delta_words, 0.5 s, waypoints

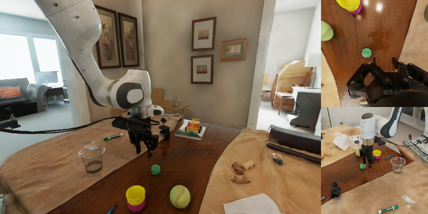R -74 365 583, 3 100 0, -85 2 53, 58. Camera 435, 0 27 96, 100 1 0

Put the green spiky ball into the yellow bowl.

R right 46 up 6 near 39 ccw 1 tipleft 1 open 1
